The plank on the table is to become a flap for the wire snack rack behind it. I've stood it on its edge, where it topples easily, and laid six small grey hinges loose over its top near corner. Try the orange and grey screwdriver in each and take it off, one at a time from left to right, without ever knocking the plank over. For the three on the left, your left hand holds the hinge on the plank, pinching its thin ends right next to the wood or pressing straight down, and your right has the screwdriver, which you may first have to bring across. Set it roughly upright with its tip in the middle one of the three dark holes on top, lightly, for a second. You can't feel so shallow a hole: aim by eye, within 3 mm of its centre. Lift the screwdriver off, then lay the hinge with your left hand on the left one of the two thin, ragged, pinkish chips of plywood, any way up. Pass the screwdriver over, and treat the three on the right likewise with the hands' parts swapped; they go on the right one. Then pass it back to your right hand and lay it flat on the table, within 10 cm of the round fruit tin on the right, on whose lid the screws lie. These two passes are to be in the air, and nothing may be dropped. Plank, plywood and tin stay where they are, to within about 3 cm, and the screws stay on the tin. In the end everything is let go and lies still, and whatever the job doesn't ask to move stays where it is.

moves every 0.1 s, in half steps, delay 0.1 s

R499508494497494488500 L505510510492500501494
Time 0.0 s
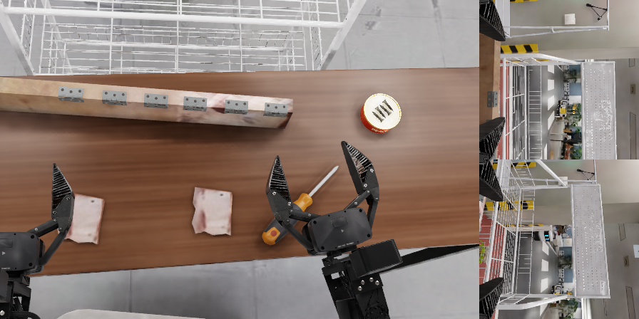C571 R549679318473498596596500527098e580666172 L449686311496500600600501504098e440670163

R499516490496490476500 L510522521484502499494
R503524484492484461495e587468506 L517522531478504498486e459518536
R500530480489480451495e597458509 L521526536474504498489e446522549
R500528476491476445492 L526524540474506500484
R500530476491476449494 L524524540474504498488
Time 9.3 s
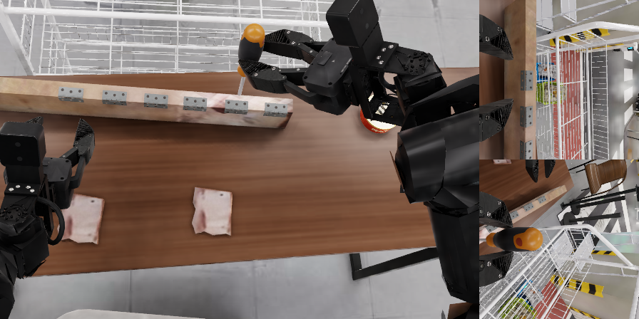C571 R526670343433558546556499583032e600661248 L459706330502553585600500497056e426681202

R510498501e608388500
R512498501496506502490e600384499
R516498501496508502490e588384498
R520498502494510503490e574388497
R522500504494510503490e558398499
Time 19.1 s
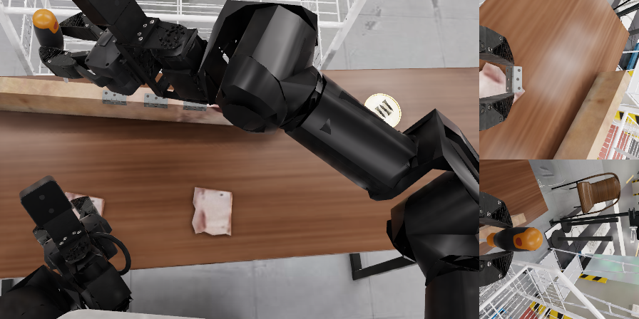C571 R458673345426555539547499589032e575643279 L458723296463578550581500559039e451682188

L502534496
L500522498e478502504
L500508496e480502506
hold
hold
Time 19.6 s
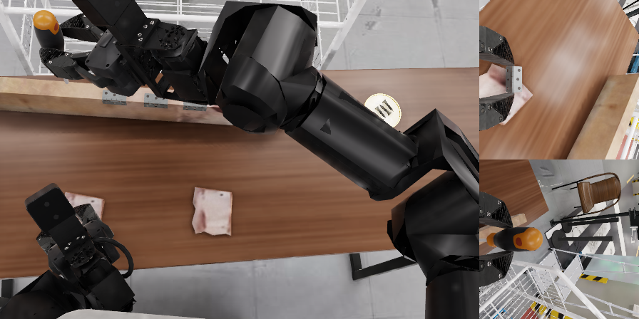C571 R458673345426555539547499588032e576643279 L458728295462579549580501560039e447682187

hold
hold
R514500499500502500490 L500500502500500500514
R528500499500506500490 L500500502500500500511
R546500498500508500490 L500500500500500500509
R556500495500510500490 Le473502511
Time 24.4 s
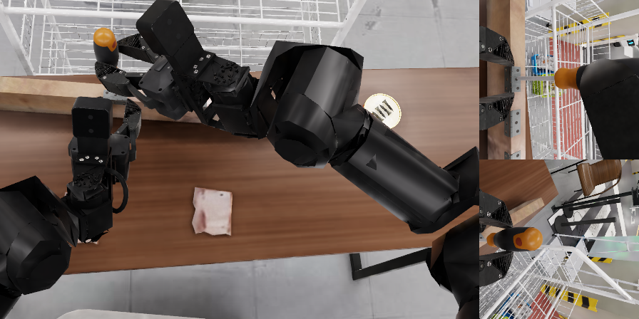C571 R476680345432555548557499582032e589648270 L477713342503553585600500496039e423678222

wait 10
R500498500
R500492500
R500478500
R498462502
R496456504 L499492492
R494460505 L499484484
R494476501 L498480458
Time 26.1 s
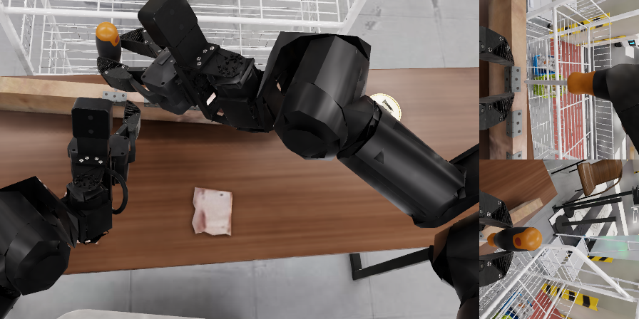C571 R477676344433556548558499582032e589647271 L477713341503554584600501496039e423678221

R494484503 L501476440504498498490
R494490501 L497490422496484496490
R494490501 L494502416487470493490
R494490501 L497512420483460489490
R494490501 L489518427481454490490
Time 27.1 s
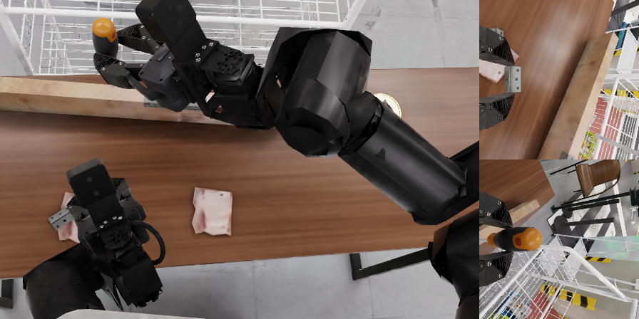C571 R477674344432555548557499582032e589646272 L470720304467575557586500550038e445684199

L496532478493482495490e508500495
L497530492498492498490e490500503
L500524502
L503510508
L501500506
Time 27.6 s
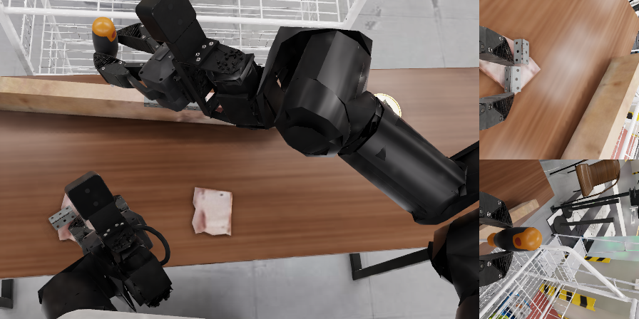C571 R477673344432555548557499582032e589646272 L469728299462579548580502560038e448684197

L503498506
L503498506
L503498506
L502498504
L502498504
L502498504
L502498504
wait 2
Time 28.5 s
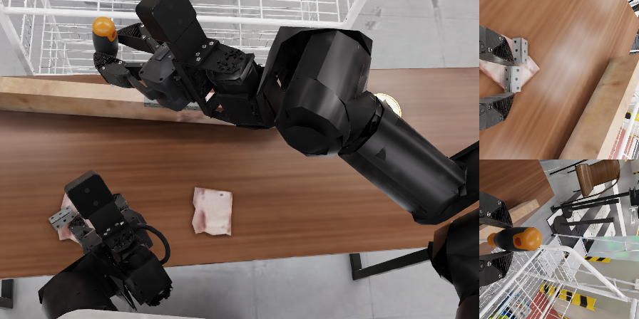C571 R477673345432555548557499582032e589646272 L469728299462579549580501560038e448684197

R512500499 L500500502500500498514
R526500500 L500500500500500498512
R546502498 L498498500500498500509
R554502497 L496496502
R556502497 L500482498e489500507
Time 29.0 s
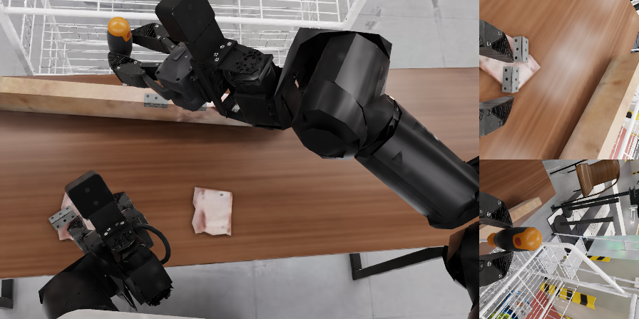C571 R483673345432555548557499582032e594645270 L470728299463579549580501560049e448684197

R552502495498500498490 L503468494e500500500
R540502494 L524454520508514501500
R530502497 L540452539510528501500
R514504497 L550456564516540505500
R504502498 L558458581521546506500
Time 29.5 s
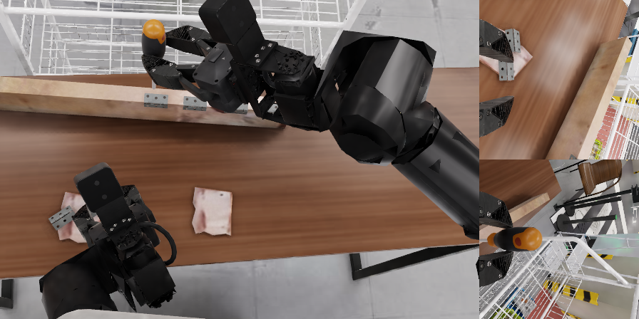C571 R493673345432556548557499582032e602642266 L475720304469576557587499549049e446684201

L558462583519550506500
L558462583519550506500
L554464581521546508500
L553468577519544506500
L534484569518530504505e458480564
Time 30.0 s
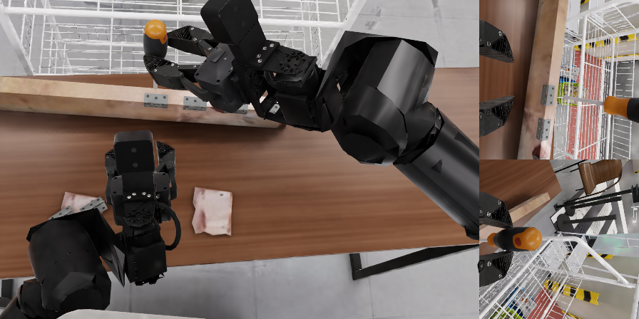C571 R493673345432556548557499582032e602642266 L490711324495563577600498507049e436682217

L516496565518514504505e466482549
L508508543512506503500
L505508532510502501500
L499506516
L502504504
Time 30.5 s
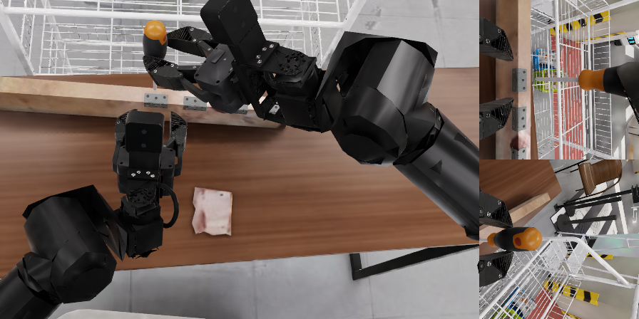C571 R493673344432556548557499582032e602642266 L494711337502553585600500497053e430679226

hold
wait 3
R502510498 L503504510
R504520498 L504510520
R502526498 L500512522500500500493
R500526498 L500512520500500500493
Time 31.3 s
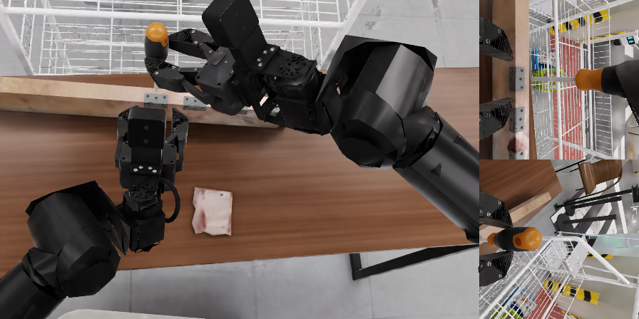C571 R494675344432556548557499582032e602643265 L494712340503553585600500497053e431679228

R500516498 L499508510500500500475
R502508500 L500502504500500500479e495496509
L500500500500500500484e493496509
L498500500500500502489
L498500500500500502489
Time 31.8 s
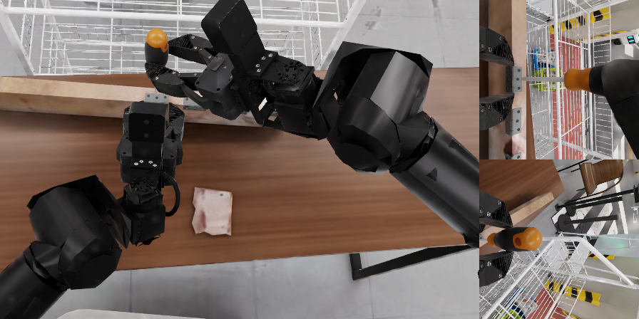C571 R494678344432556548557499582032e603644264 L495713342503553585600500496039e431679230

L500500500500500500489
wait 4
R500506500
R502510500
R502512498
R500510500
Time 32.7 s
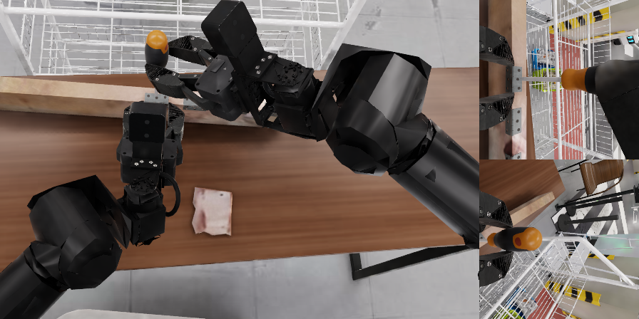C571 R494679344432556548557499582032e603644264 L495713342503553585600500496039e431678230

R500510500
R500510500
R498506498
hold
hold
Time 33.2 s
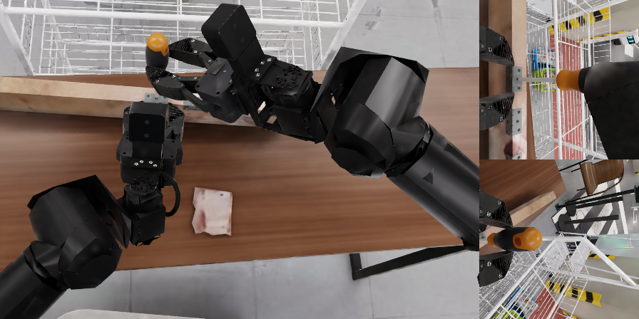C571 R494680344432556548557499582032e603645264 L494713342503553585600500496039e430678230

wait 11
R500496500
R500492500
R502476500
R500462500
R498454502 L499492492
R499456506 L498484482e484496501
R498472504 L495484450e474500480
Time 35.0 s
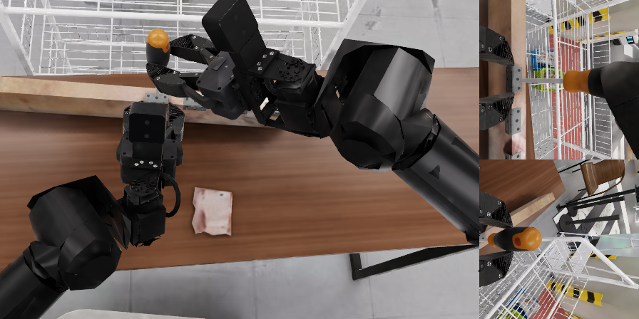C571 R494676343433557547557500582032e603643265 L494712341503553585600500497039e430679229

R498482504 L495484426500498500490
R498488502 L473506400490482497490
R498488502 L448522388481466494490
R498488502 L430530388475456492490
R498490502 L426532390475452490490
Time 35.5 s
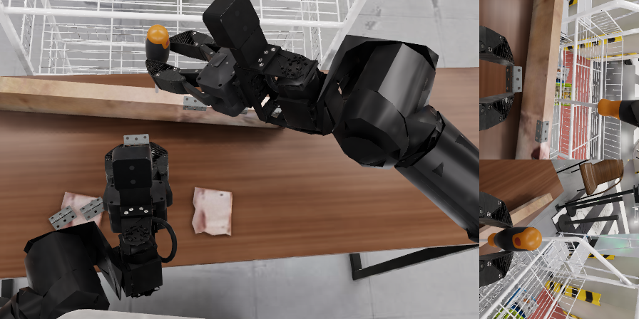C571 R494674344433557547557500582032e603643265 L486713319489560579599499514039e427681216

R500494502 L424532394475452490490e539510398
L426536394475454490490e545504398
L429532406477458492490
L436528419481462494490
L459528447488474495490
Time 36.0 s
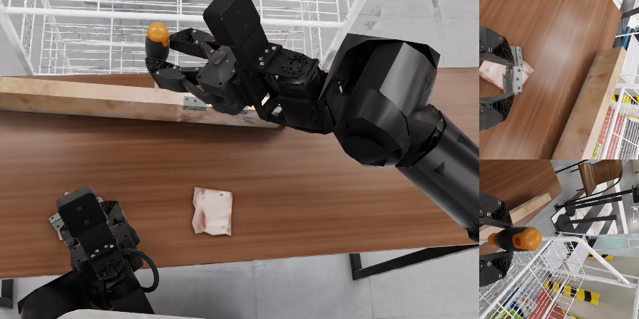C571 R494674344433556548557500582032e603642265 L467720295466576556585499552039e435682195

L477536464492484497490
L486536483496494500490e514496475
L495538490e512496481
L497524494
L496510496
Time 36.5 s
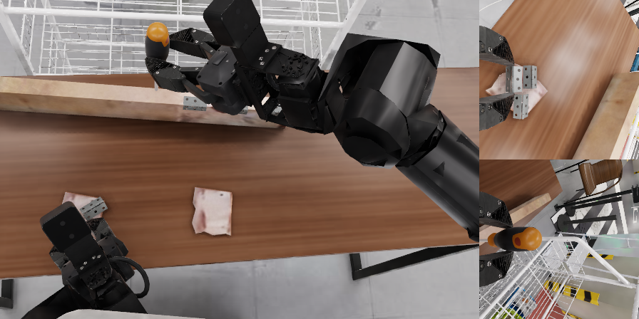C571 R494673344432556548557500582032e603642265 L463727289463579550580500559039e440681187

L498502498
L498502498
L498502498
L498502498
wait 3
R520500500 L500502500500500500514
R538502499 L500502500500500500511
R560504503500502498490 L500500500500500500509
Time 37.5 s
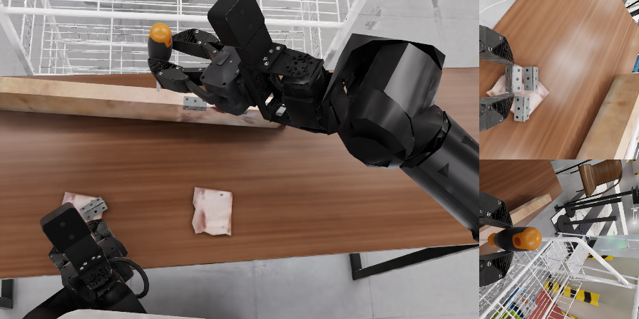C571 R496673344432556547557500582032e605641264 L463728289463579549580501560043e440681186

R568504498
R558502501498500498490 L502486498
R544504500 L505470493
R520502500 L519448508504512498500
R510502503 L530434523506524497500
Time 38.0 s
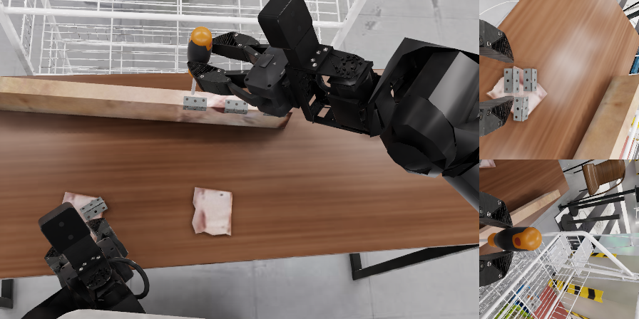C571 R509674344433558547557500582032e613637259 L464724288463579549581501559049e440681187

L536422547510538499500e485508537
L544416562512548499500e479508556
L540414569514552499500
L539412571516552501500
L539412571516550501500
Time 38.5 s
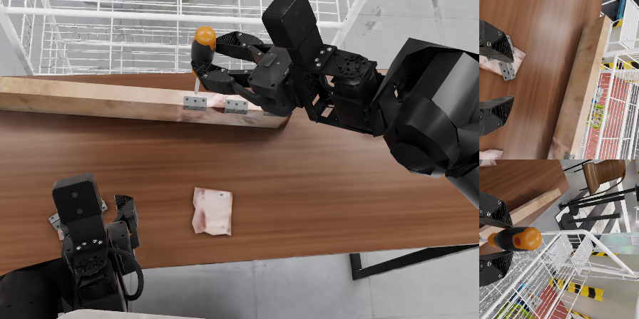C571 R510674344433558547557500582032e613637258 L476707299488576564597496523049e435682200

L541414571514550499500
L537416573514550499505
L537416573516550501505
L537416571514550501505e423434627
L538418569514550501500e421418626
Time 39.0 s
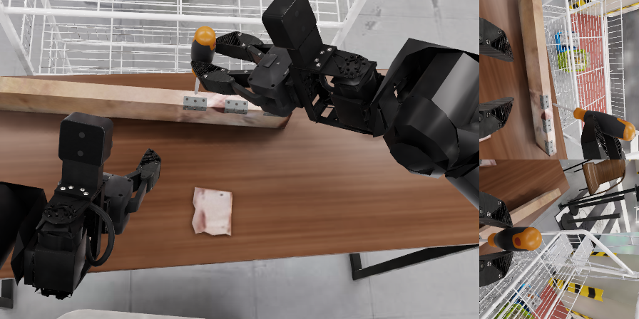C571 R510674344433558547557500582032e613637258 L488686315524568570596493475052e425677227

L537418571514548503500
L542420564512550501500
L540420565512548501500e474414591
L536420565512546499500e463402580
L527436552512538501500
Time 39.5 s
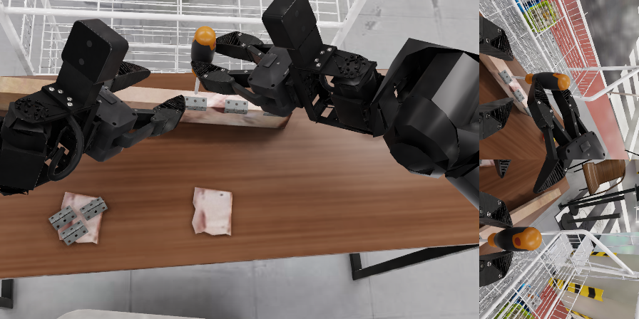C571 R510674344433558547557500582032e613637258 L500667330555560558575496434054e414658252

L526446542508534501500
L519462528506524501500e473428533
L512474521504516502500e474440520
L503494510502508504500
L500498504
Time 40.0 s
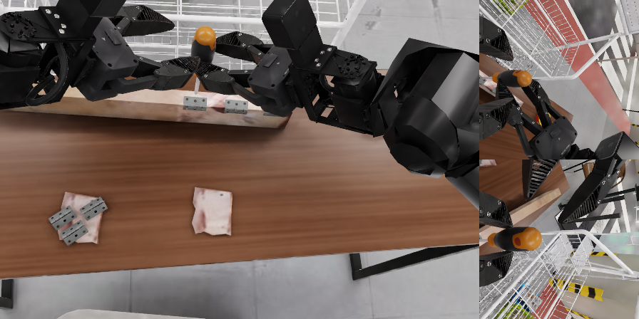C571 R510674344433558547557500582032e613637258 L506656338567557547557500418054e407641262

hold
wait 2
L509512507
L519522512502500504500
L527528514
L530526517
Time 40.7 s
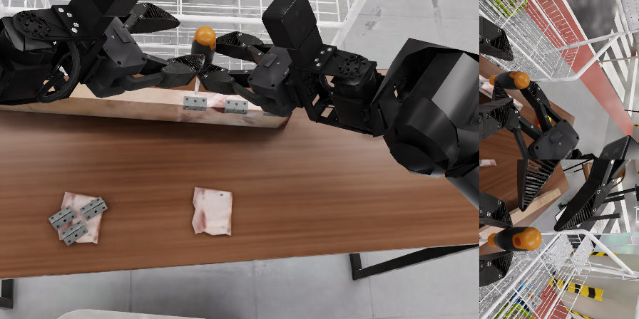C571 R510674344433558547557500582032e613637258 L508659341566558548557502418054e409641263

L524524518498500500494
L521520514498500500494
L513510507500500500462
L506504501500500500464e496492502
L500500500500500500473e494492501
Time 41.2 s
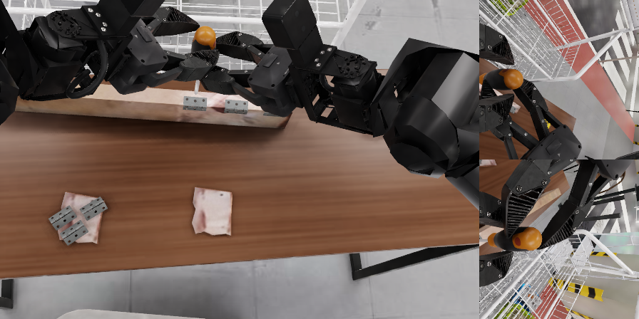C571 R510674344433558547557500582032e613637258 L513663344566558548557502418036e413642265

L500500500500500500485
L500500500500500500485
L500500500500500500485
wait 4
R498500500500500500526
R498500500500500500526
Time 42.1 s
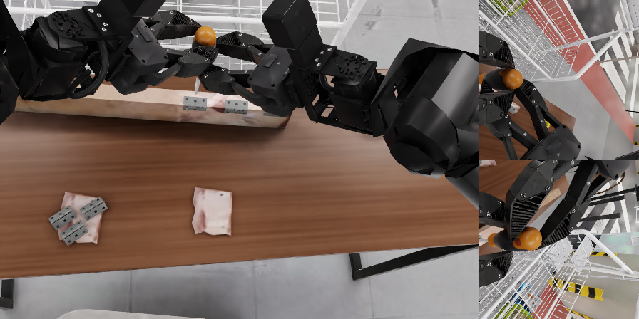C571 R510674344433558547557500582033e613637258 L513663344566558548558503418030e412641265

R500500500500500500522
R500500500500500500510
hold
hold
hold
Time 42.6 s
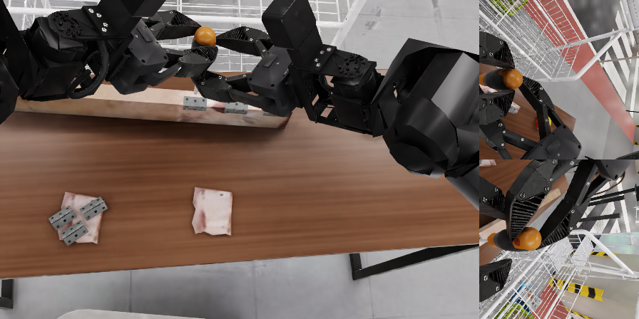C571 R510674344433557547557500582056e614637257 L513663344566558548558503418030e412641265

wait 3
R513500489
R528500479
R551508461500506498500
R562516448500510500500
R544550434500528500500
R526580427498546498500
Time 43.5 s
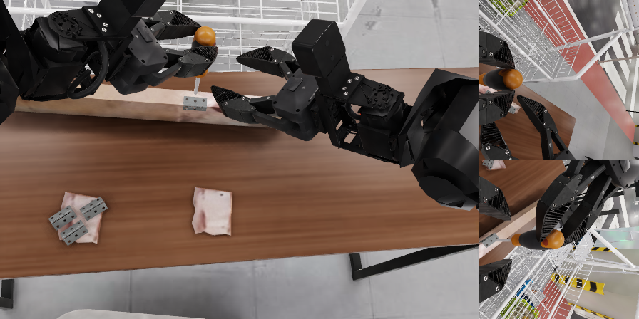C571 R520675337437556553564499577056e621635248 L513663344566558548558503418030e412641265

R500598416494548501500 L500498502500500498490
R497596428496550500500 L502498504498500496490
R480592454496550504500 L500500502
R468586479498550504500
R459576516500550504500
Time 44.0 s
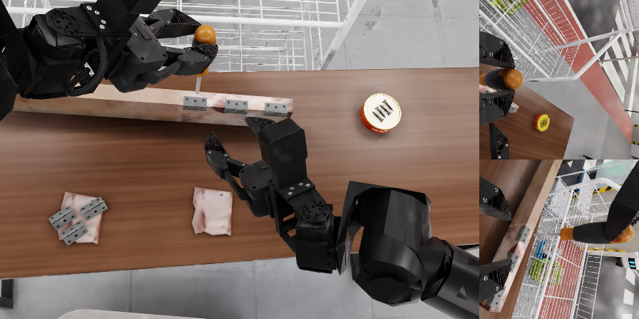C571 R522696325469556577592498539056e616650237 L513663344567557548558501418030e412641265

R451570537500548504500
R456556546502542504500
R460550542500534502500
R473536535500524500500
R478524524500516500500
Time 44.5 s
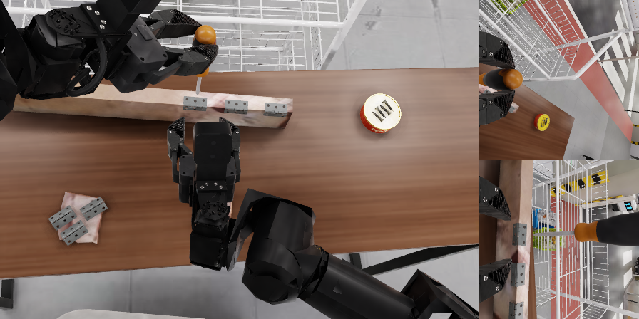C571 R513710334498553584600500502056e589672239 L513663344567557548558501418030e412641265

R493514513500510500500
R496506502
hold
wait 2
R499504510500498500495 L498508500
R498510520500498500495 L494518503
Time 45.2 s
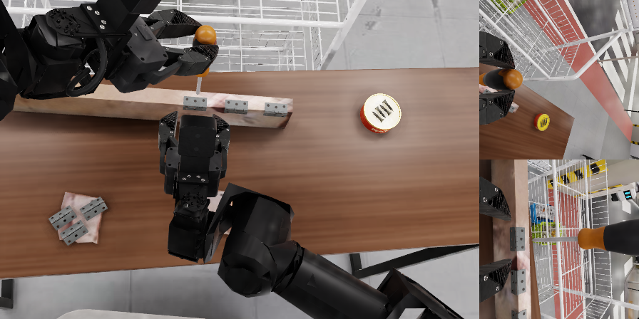C571 R511712337503553584600500497056e582674240 L513663344567557548558501418030e412641265

R500510522500500500492 L494526501
R502508520502500500494 L496528498
R501504512502500500477 L498518498
R502502504500500500479 L498508498
R500500502500500500484
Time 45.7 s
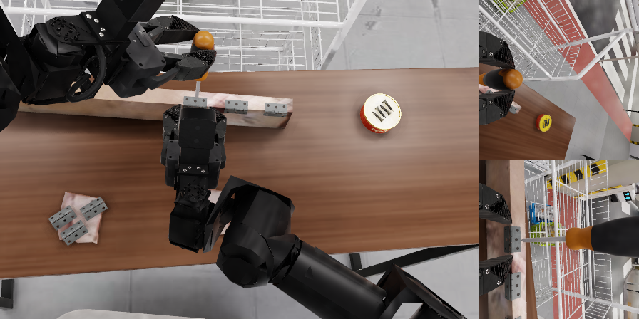C571 R511714341503553585600499497042e581674241 L512667344567557547558500418030e411643263

R500500502500500500490
R500500502500500500490
R500500500500500500490
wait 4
L498506502
L496510502
L498512500
L500510500
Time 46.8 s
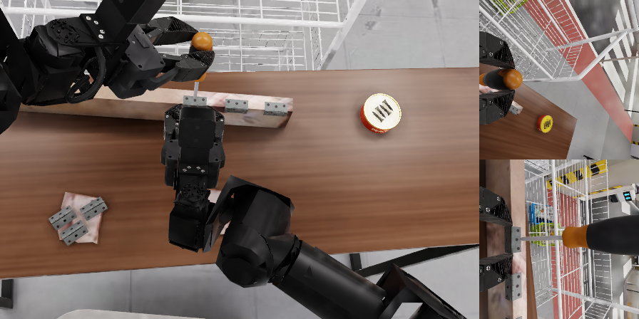C571 R511714341503553585600500497040e581674241 L512668344567557548558501418030e411643263

L502510500
L500510500
L500508500
hold
hold
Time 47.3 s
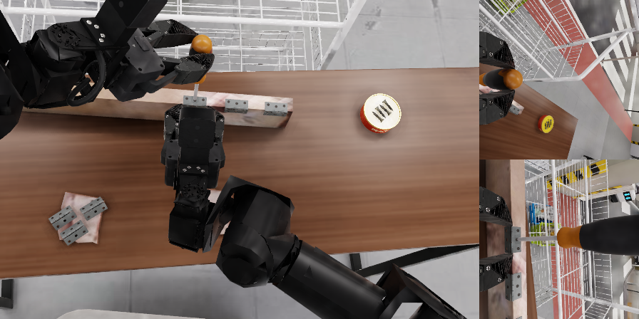C571 R511714341503553585600500497040e581674241 L512670344567557548557501418030e411643263

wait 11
L500496500
L500492500
L498476500
L498462500
R501492492 L502456502
R500482482 L505452506
R499484450498498500490 L502466504
